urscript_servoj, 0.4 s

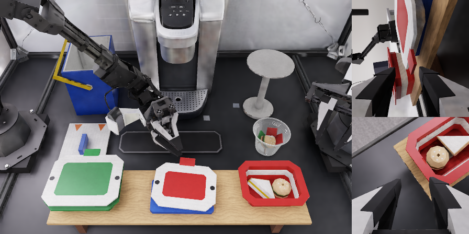R joints 14 -53 60 37 51 -56, -143 -288 211, -60 40 -69, 56 83 -1, 29. L joints 12 28 25 -96 71 -126, -90 -3 123, -86 -48 -20, 19 6 -98, 25. Camera -497 0 668, 68 1 -74, 0 -100 -1
servoj([0.2514, -0.9206, 1.0450, 0.6501, 0.8970, -0.9796]) # right
rq_move(132) # right
servoj([0.2079, 0.4850, 0.4334, -1.6694, 1.2347, -2.2013]) # left
rq_move(151) # left

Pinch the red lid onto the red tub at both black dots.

rq_move(129) # right
servoj([0.2100, 0.5014, 0.4398, -1.6689, 1.2429, -2.2050]) # left
rq_move(155) # left
